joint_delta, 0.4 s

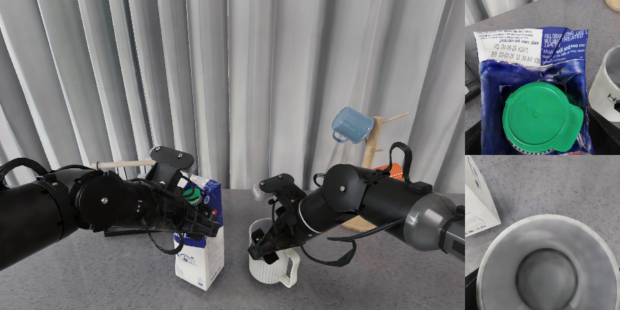R joints 19 117 -102 18 48 -29, 484 -80 101, 46 39 -80, 64 -77 0, 80. L joints -26 105 -91 -10 30 13, 474 63 168, 69 -38 -61, -50 -87 -2, 64. Camera 113 -7 433, 92 0 -39, 0 -100 0

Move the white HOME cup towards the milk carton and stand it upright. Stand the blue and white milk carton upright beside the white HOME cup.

R506509525518470486495 L492506532485465501494
